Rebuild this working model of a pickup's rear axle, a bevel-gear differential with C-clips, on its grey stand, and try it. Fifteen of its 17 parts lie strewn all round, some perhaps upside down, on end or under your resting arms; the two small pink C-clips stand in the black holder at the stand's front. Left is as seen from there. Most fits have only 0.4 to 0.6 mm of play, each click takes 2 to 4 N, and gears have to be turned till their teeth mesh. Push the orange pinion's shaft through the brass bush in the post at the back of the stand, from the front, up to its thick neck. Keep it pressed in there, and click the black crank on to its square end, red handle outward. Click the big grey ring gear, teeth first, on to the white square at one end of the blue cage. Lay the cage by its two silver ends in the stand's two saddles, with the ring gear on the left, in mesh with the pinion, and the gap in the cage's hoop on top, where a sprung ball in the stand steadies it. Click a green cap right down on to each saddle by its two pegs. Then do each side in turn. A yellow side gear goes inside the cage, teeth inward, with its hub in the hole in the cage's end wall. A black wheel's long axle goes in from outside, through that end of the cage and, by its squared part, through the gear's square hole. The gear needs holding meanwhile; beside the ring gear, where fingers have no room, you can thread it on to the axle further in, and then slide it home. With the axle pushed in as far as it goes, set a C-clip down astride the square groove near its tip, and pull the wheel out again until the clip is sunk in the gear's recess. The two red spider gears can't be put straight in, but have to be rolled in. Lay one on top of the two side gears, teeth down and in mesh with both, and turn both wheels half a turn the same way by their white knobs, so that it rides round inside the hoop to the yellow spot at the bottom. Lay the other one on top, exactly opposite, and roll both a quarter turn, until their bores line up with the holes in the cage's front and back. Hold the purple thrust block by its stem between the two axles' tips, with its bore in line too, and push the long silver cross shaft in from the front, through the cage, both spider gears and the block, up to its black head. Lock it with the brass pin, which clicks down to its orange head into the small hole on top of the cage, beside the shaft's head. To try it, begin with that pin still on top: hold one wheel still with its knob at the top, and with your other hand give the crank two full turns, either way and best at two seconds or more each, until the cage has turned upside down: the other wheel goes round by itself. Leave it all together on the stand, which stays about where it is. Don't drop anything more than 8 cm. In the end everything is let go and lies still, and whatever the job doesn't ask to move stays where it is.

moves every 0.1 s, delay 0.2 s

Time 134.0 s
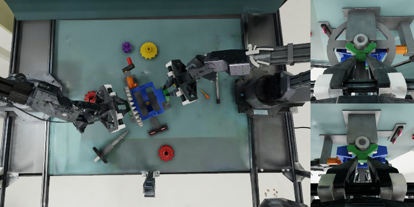C581 R512668289447582479536500407019 L479667274556581519465502594019

R500505499 L498512500
R500504499 L498511500
R500503500 L498510500
R500503499 L498510500
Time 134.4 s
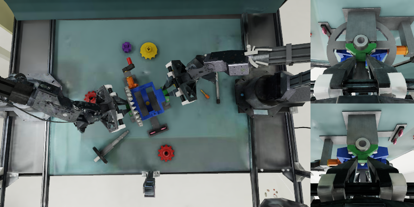C581 R512669289446581479535499406019 L479667274556581519465502594019

R500503500 L498510500
R500503499 L498510500
R500503499 L498510500
R500503499 L498510500
R500503499 L497510499
R500504499 L496510499
R500503499 L495510499
R500503499 L494511499
R500504499 L494512499
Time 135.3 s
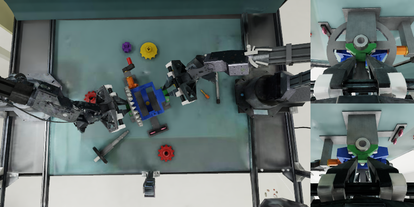C581 R512669289446581479535499406019 L479667275556580519465502594019

R500503499 L494512499
R500503499 L494513498
R500503500 L494512498
R500503499 L494512498500501503490
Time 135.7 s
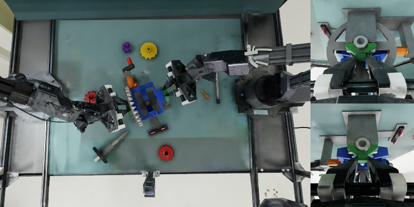C581 R512669289446581479535499406019 L479668275557580519465503594019

R500503499 L494512498500501503490
R500503499 L494511498500500503490
R500503499 L494510498500500503490
R500503499 L494510498500501503490
